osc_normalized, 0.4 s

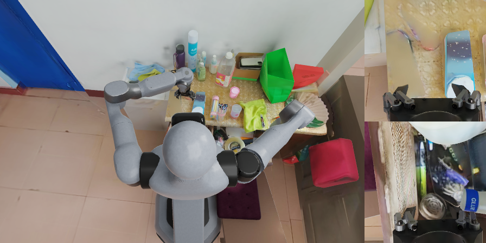R 248 -539 -160, -4 -12 -99, 99 -15 -3, 69. L 545 -6 141, 17 -3 -98, -19 -98 0, 89. Camera -189 12 1254, 46 1 -89, -3 -100 -2

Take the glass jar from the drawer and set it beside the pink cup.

[-0.002, 0.001, -0.008, -0.001, -0.004, 0.007, 0.10, 0.000, 0.000, 0.000, 0.000, 0.000, 0.000, -1.00]
